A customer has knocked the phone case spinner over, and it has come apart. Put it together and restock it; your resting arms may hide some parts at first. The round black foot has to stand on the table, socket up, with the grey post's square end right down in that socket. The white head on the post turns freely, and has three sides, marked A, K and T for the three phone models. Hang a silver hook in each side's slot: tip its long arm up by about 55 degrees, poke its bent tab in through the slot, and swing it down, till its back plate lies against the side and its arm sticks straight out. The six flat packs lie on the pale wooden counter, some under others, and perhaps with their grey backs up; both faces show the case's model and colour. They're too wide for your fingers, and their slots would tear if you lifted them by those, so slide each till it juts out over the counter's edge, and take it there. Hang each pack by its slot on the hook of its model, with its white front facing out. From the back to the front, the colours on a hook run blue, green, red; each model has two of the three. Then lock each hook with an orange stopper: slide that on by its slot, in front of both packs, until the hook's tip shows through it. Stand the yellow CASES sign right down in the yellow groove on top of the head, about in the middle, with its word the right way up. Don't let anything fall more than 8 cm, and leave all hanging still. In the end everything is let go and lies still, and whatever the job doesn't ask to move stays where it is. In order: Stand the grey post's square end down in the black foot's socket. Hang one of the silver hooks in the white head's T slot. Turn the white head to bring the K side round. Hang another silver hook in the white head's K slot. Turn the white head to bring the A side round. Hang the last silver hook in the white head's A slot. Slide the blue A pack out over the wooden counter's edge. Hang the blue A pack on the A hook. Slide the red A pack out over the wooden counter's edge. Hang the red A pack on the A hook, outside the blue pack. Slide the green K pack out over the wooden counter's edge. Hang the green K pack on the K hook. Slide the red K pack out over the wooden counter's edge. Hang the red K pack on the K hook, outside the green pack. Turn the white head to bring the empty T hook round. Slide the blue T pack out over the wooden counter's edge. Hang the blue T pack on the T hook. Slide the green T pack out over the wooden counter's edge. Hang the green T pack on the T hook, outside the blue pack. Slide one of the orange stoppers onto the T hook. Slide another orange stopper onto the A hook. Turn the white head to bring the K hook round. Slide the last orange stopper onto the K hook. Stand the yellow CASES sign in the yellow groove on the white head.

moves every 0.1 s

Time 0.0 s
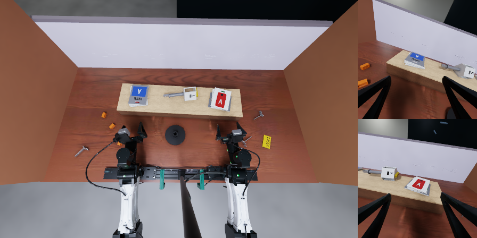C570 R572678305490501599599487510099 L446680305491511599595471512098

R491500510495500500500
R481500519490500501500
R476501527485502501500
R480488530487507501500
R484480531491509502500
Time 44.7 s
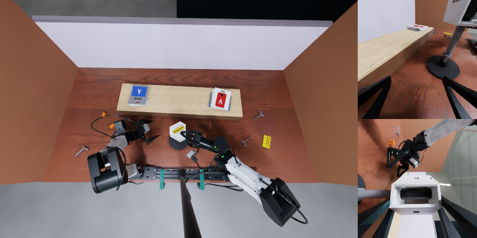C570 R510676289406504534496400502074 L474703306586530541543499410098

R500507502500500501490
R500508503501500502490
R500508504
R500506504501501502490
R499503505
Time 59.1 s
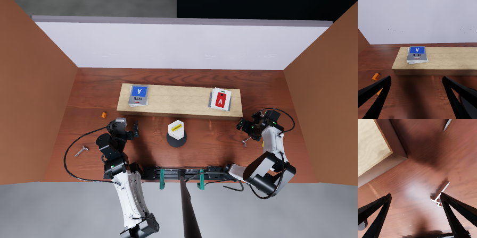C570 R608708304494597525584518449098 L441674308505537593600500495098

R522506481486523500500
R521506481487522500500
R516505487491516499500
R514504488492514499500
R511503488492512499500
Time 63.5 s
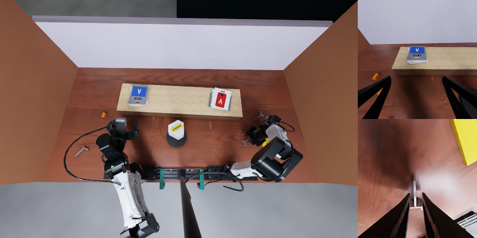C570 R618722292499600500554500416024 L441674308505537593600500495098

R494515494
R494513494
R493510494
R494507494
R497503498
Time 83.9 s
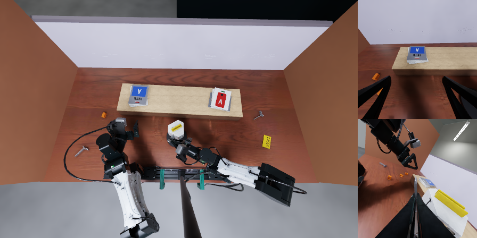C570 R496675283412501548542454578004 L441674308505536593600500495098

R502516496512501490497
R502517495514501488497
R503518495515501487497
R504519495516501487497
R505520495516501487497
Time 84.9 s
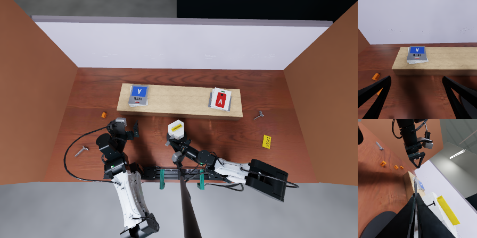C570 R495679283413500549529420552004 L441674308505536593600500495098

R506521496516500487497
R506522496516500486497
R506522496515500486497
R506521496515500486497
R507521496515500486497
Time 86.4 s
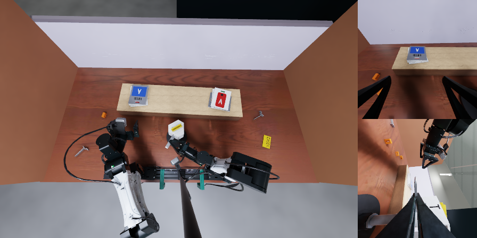C570 R495685283413500550504400508004 L441674308505536593600500495098

R502502499
R502502499
R502502499
R502502499
R502502499
R502502499
R502502498
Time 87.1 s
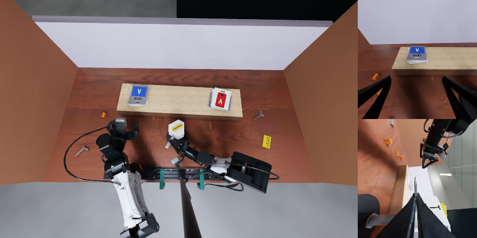C570 R495685283413500549504400508004 L441674308505536593600500495098

R502502498
R502502499
R502502499
R502502499
R502502498
R502502499
R502502499
R502502499
R502502499
R502502499
R502502498
R502502498
R502502499
R501502499
R501502499
R501502499
R501502499
R501501499499500499525
R501501500499500499525
R501500500499500500516
hold
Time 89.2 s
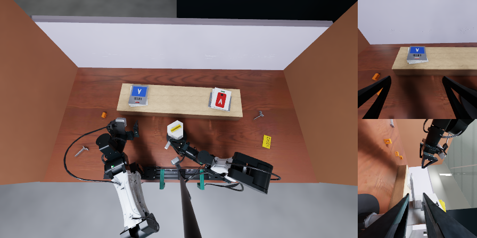C570 R496684283413500549504400508027 L441674308505536593600500495098

hold
hold
R500502499
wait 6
R503502498 L509496502497503500460
R507502497 L518492504493507499460
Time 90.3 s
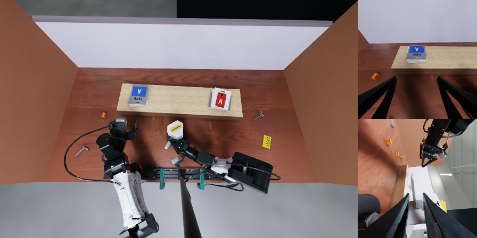C570 R496685283413501549504401509027 L443675308507539592600499493068

R512500494 L528485507489511500479
R515498492 L533477509488513502500
R523491494498501501500 L536476509488514504500
R529487497496501500500 L535477508487513505500
R535476501494502504500 L532480505489512507500
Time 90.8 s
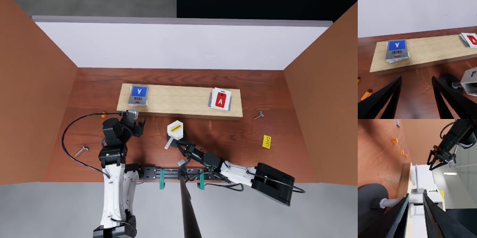C570 R505685281414508551499401514027 L459670310526559576596495471057

R536471504493503508500 L530481504490511507500
R529475503493502508500 L522485502493509507500
R526481509491504508500 L525484501493510508500
R525486516487507508500 L531485498491512509500
R525483524486511510500 L536482496492515511500
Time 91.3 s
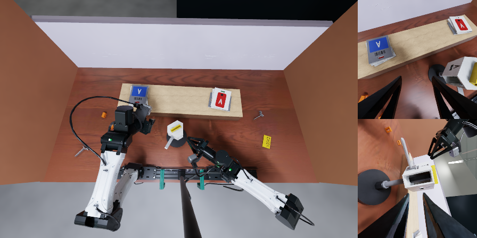C570 R520682286421512560507404528027 L473666309533574558589496454057

R523478527486512513500 L536483495492515512500
R523479527486513513500 L534485493493515513500
R524482526486513513500 L534486493494516514500
R526482525486514514500 L533487490495516514500
R527482524487515514500 L533487489496517515500
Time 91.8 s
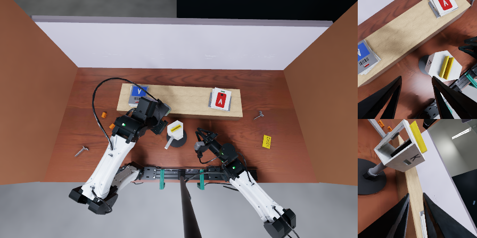C570 R533681298435517574527414544027 L489662303531588537575501434057

R528483522487515514500 L533490488497517515500
R529483520488515515500 L533493489497517515500
R531483519488515515500 L530502491496516514500
R531483517489515516500 L529509495494514513500
R531483515490515516500 L520516498493511512500
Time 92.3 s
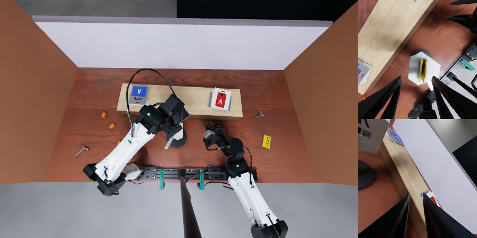C570 R548681306453523585552430548027 L503663298521596520558504419057

R531484513491515516500 L514519500492508511500
R531485511491515517500 L506517501494505510500
R531484509492515517500 L504514501495504508500
R531484507492515517500 L502506501498503505500
R531484506493515517500 L502501501500503503500
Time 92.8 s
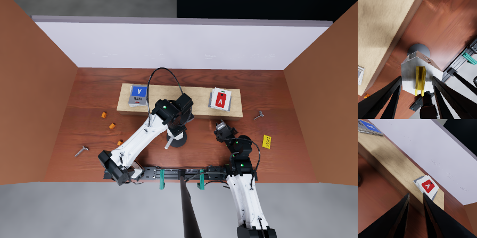C570 R563680309471529591576450541027 L505671298511599509555502416057

R531484505494515518500 L502497501501503501500
R531485503495516518500 L502497500501503501500
R530486501495516518500 L501498500
R530485500496516518500
R530483499497516518500 L501498500
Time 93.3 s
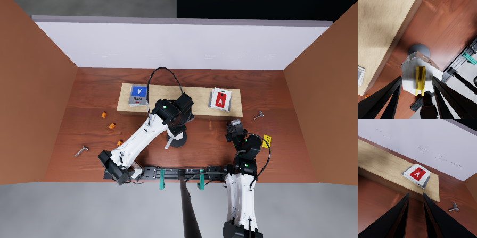C570 R577680308488534593593472522027 L505670298511599509554502416057

R528484498498515517500 L501498500
R518485499499510512500 L501498500
R514486499500508511500
R513486498500507510500
R514486498501507509500
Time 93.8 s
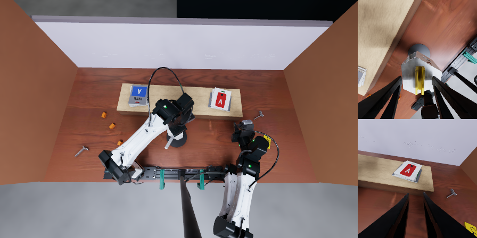C570 R586679306499537593599489506027 L505670298510599509552503415057

R511486499501506507500
R507487501501503505500
R506487501501503504500
R507488500501503504500
R508487500501504504500
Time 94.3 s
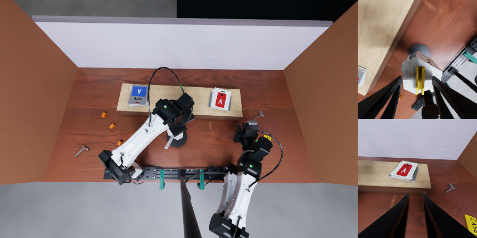C570 R590678305503538592600497498027 L505670298510599510552503415057

R508487500502504504500
R507486500502503503500
R504488501502502502500
R502487502
R501487502
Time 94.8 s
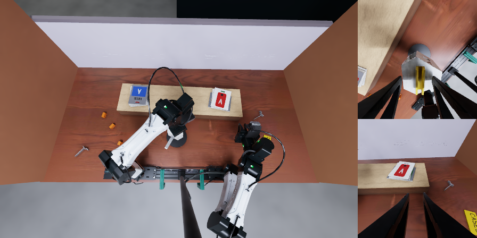C570 R591678304505539592600501494027 L505670298510599510552503415057

R501487502
R500487503
R500487503
R501487502
R501487502
R500487503
R500487503
R501487502
R501487502
R500487503
R500487503
R501487502
R501487502
R500487503
R500487503
R501487502
R501487502
R500487503
R500487503
R501487502
R501487502
R500487503
R500487503 L499501496500500500463
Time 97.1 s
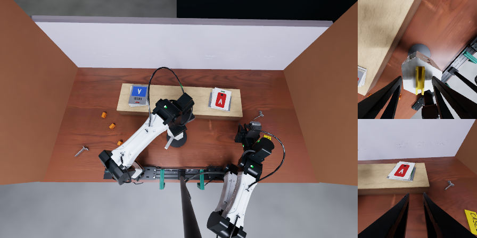C570 R591678304505539592600502494027 L505670298510599510552503415047

R501487502 L498501493500500500463
R501487502 L497501493500500500483
R500487503 L496501495
R500487503 L495501495501506501500
R501487502 L495501495502513502500
